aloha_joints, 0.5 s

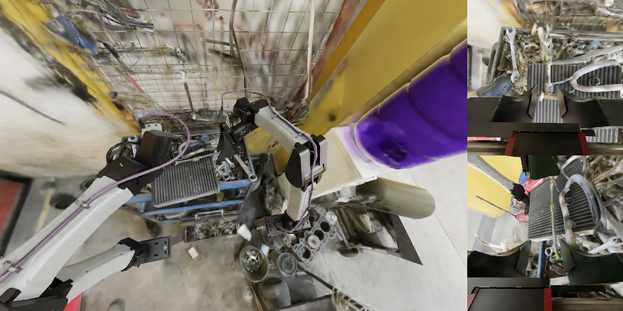R joints 19 120 104 -73 -70 -51, 311 -41 190, -31 89 -34, 81 6 -58, 66. L joints -33 81 66 -38 -31 -26, 326 185 185, 72 15 -68, 11 -99 -10, 43. Camera 50 -6 731, 40 -15 -90, -17 -98 8
[-0.584, 1.407, 1.151, -0.667, -0.549, -0.460, 0.49, 0.338, 2.093, 1.812, -1.282, -1.229, -0.892, 0.76]

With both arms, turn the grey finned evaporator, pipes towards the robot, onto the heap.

[-0.569, 1.428, 1.142, -0.630, -0.500, -0.443, 0.49, 0.361, 2.113, 1.761, -1.083, -1.225, -0.868, 0.77]
